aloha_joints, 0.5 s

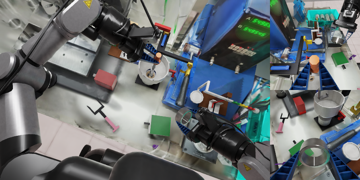R joints -13 -101 23 -137 80 -27 65, 311 -155 182, 32 62 -71, 89 -46 -1, 68. L joints -68 53 -35 -77 -58 -74 -31, 449 28 302, -1 -86 -51, -100 0 0, 18. Camera 159 44 882, 26 3 -96, 33 -94 6
[-1.183, 0.920, -0.614, -1.336, -1.014, -1.283, -0.535, 0.18, -0.218, -1.756, 0.395, -2.390, 1.402, -0.470, 1.137, 0.67]

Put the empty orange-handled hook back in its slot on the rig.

[-1.209, 0.941, -0.678, -1.325, -0.960, -1.255, -0.504, 0.00, -0.159, -1.920, 0.355, -2.380, 1.184, -0.473, 0.978, 0.50]
